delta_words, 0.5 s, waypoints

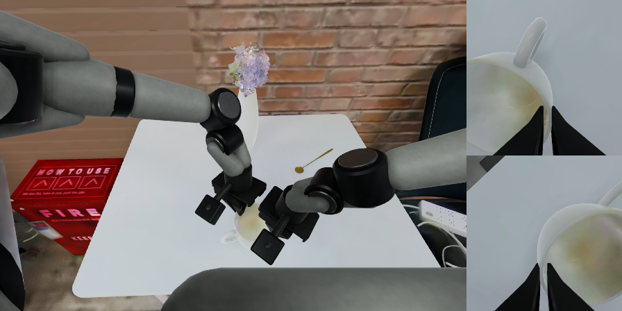R 89 474 229, -17 98 2, -80 -15 58, 6. L 12 477 282, 4 99 -14, -78 12 61, 7. Base. Camera 545, 0 72 69, 100 1 0

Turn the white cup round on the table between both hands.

R left 4 down 1 near 12 cw 13 close 6 L right 9 away 6 cw 12 close 7 B500499500
